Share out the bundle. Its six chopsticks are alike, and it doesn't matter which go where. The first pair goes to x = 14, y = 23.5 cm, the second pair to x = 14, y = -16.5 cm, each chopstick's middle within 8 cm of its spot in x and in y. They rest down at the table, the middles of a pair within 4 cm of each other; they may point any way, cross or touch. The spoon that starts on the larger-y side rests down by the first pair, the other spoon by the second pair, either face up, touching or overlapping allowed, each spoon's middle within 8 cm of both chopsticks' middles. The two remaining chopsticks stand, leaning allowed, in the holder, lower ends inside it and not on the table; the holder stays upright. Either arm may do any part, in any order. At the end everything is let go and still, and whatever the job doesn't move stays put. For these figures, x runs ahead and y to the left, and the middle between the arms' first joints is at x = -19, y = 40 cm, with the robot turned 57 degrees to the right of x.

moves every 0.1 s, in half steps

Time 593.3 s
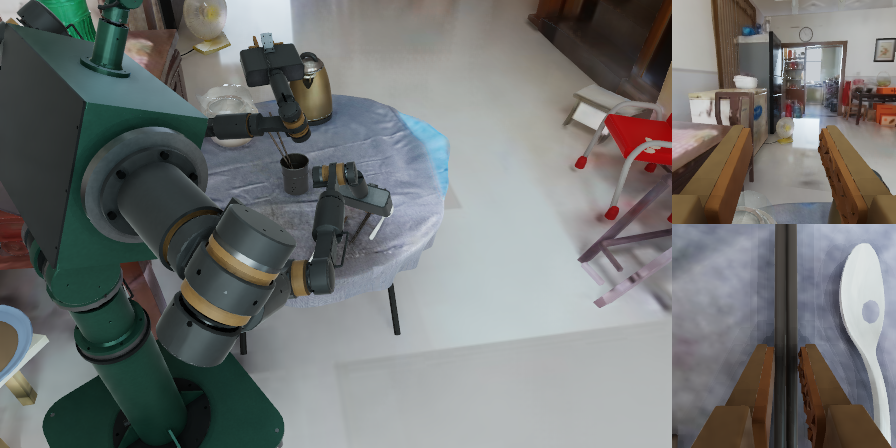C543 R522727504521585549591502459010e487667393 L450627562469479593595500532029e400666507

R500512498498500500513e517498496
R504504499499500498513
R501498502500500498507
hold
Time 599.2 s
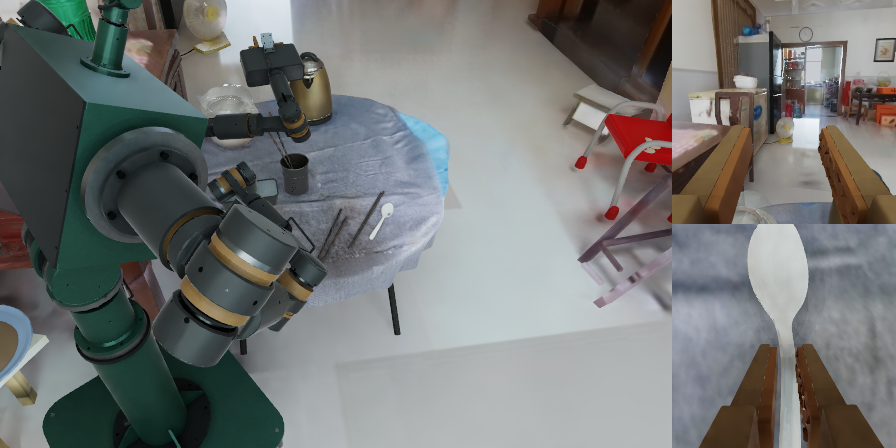C543 R440721501487584553598501521008e483668393 L450627562469479593595500532029e400666507

hold
hold
R500512500
R500522500
R500526500
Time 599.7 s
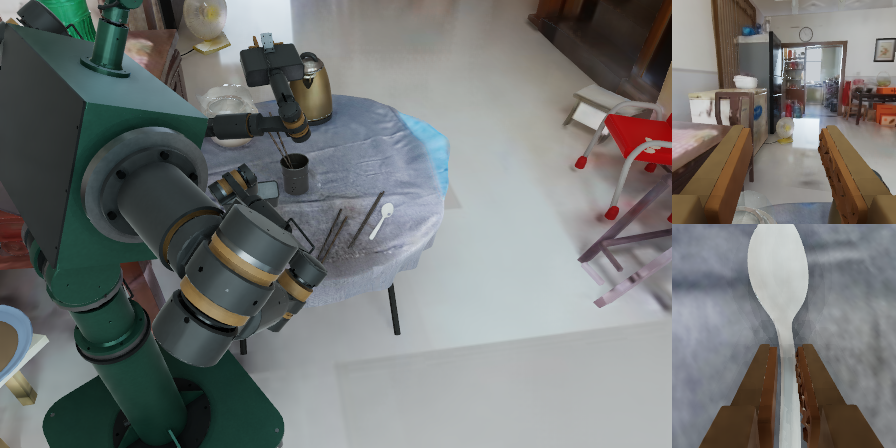C543 R441724502487584554598501521008e482668393 L450627562469479593595500532029e400666507

R500524500502502500494
R500516498
R499508498500500500516
R500502500498500500516
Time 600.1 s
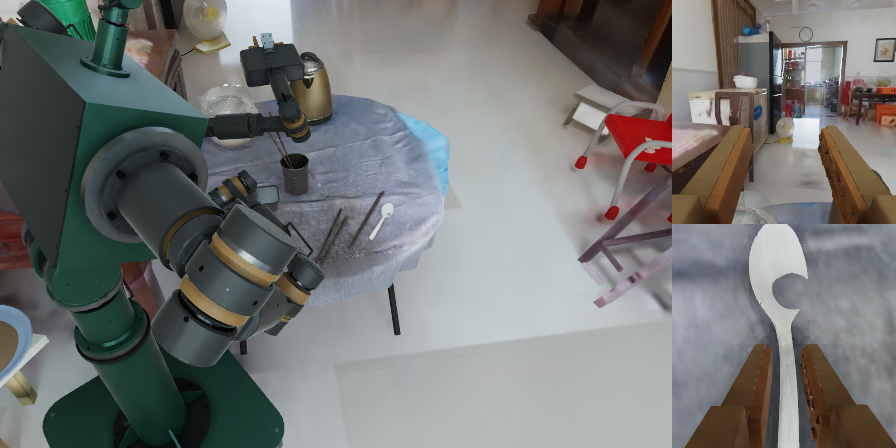C543 R440726502488583554598501521017e481669392 L450627562469479593595500532029e400666507

R500500500500500500510
hold
hold
hold
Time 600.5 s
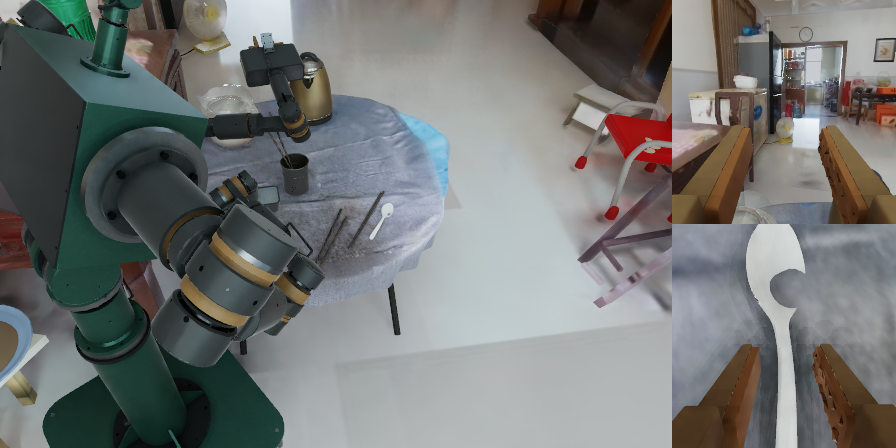C543 R441727502488583554598501520023e482669392 L450627562469479593595500532029e400666507

R500464500500500500506
R500426500500500500506
R500448502
R500484502e492502500
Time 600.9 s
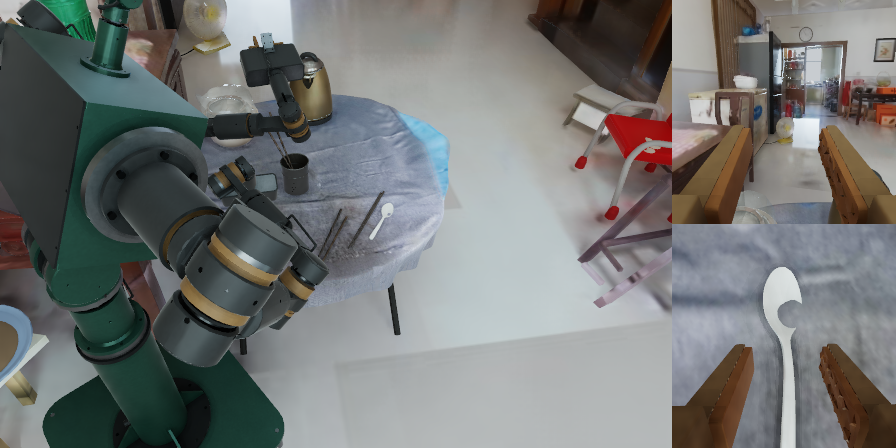C543 R440717502488583555598501521029e483667393 L450627562469479593595500532029e400666507

Re490504498
hold
hold
hold
R563514484498518501500e517518473
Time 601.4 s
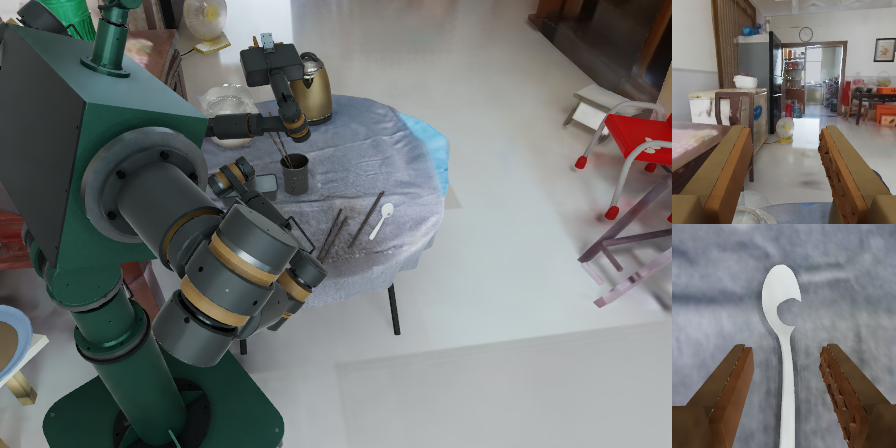C543 R443717501489583555598501518029e484669390 L450627562469479593595500532029e400666507

R709538433495562503500e553554408
R825552370496594501500e577572350
R708534406496558499500e549542401
R624518431499534498500e525520438
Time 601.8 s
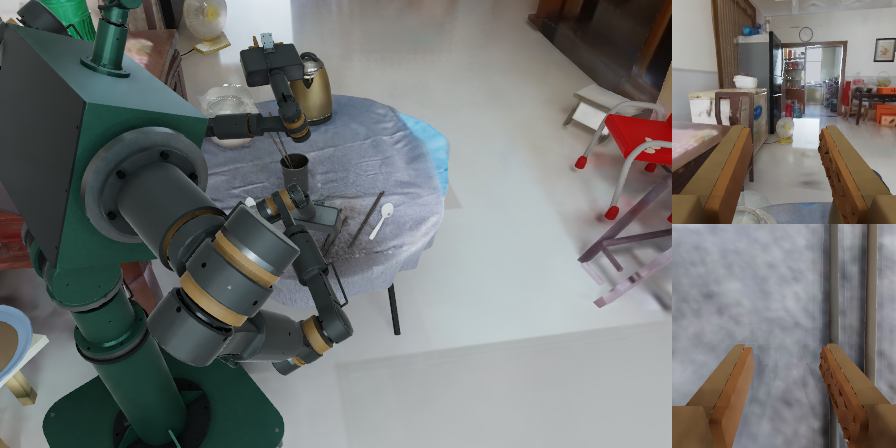C543 R489724483514584552596501472029e494678372 L450627562469479593595500532029e400666507

R567504463500520498500e512512466
R527506482498508500500
hold
hold
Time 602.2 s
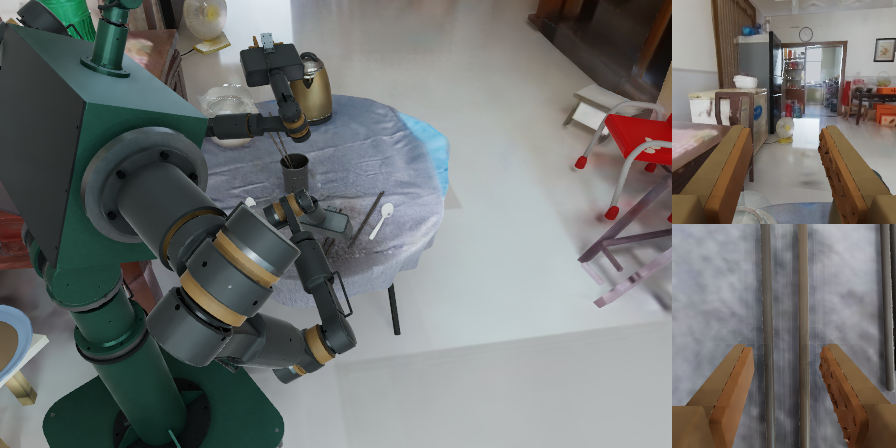C543 R496725480518585550594501466029e495679368 L450627562469479593595500532029e400666507

hold
hold
R500502500500500500511
R500506500500498500511
R500506498500498500505
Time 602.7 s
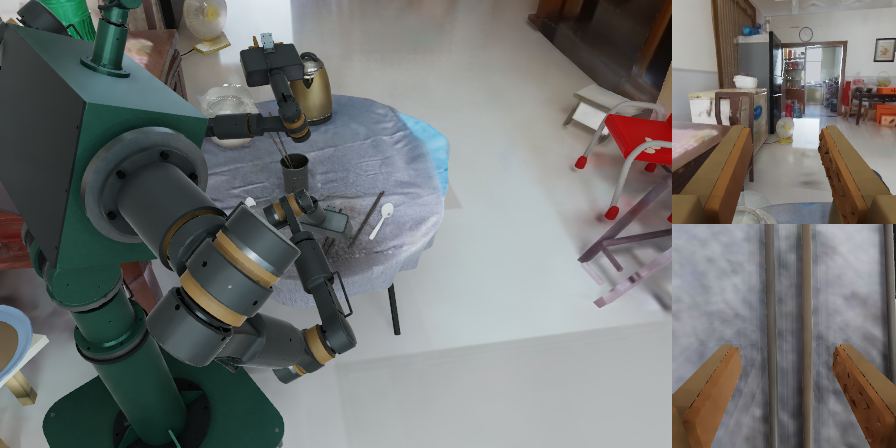C543 R495725480517584551594501466040e494680368 L450627562469479593595500532029e400666507

R500506500e481508495
R500508500e474510496
R496508499
R500506500
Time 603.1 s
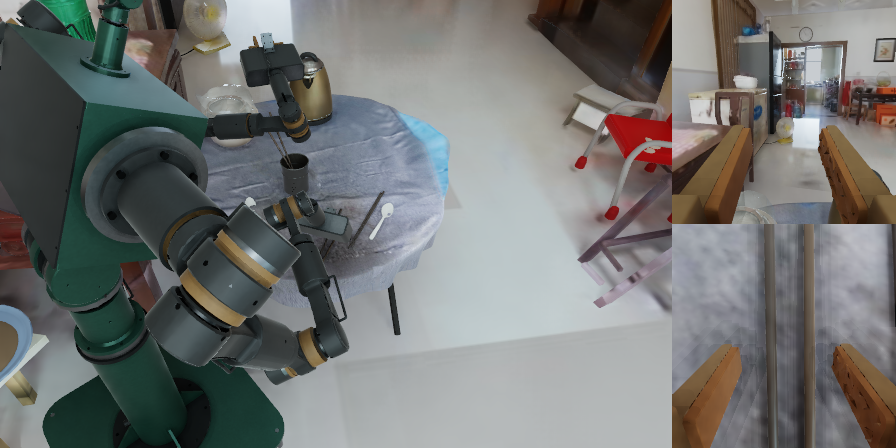C543 R495727480517585551594501467040e492681367 L450627562469479593595500532029e400666507

R500506500
R500506500500498500500
R500504500
Re481506495
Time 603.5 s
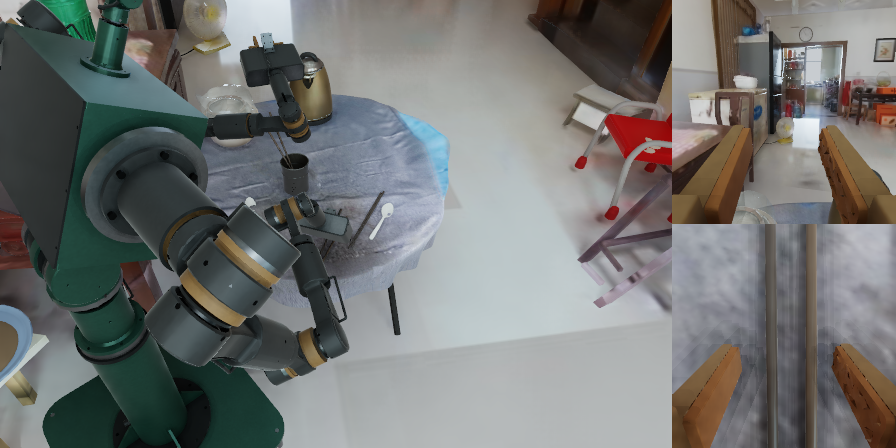C543 R495728480517584551595501467040e491681367 L450627562469479593595500532029e400666507

R500502500e478508497
R496504499
R502504500
R502504500
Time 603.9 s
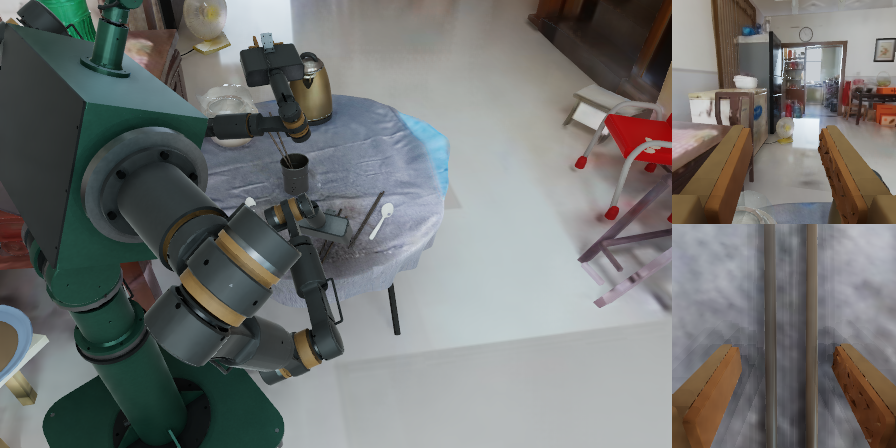C543 R495728480517584551594501467040e490682367 L450627562469479593595500532029e400666507

R500504500
hold
R502504500
R502504499
